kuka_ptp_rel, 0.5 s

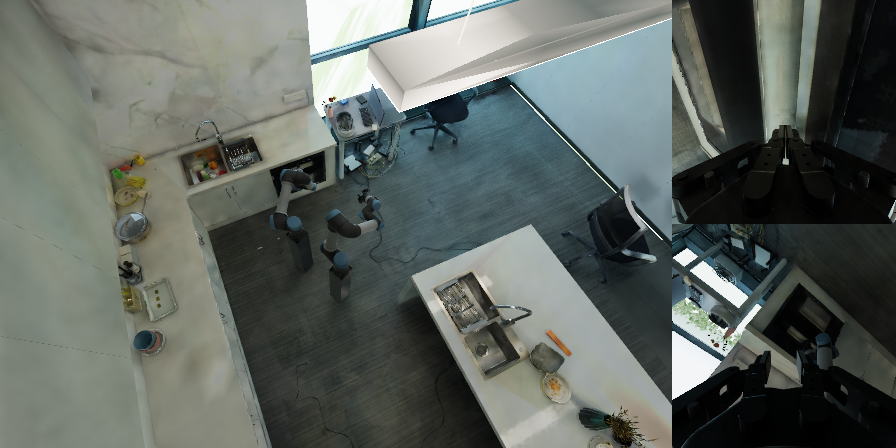R joints -188 -80 120 -150 -36 77, 563 4 596, 32 77 -56, -86 -1 -51, 31. L joints -150 -12 79 -207 -78 -112, 624 817 188, 56 55 -62, 28 58 77, 1. Camera -727 -806 2987, 35 29 -89, 64 -77 0

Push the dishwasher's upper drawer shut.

R: GRIP(30.7)
L: PTP_REL {A1 0.22, A2 0.26, A3 -0.92, A4 0.64, A5 -0.17, A6 0.14}
L: GRIP(0.5)
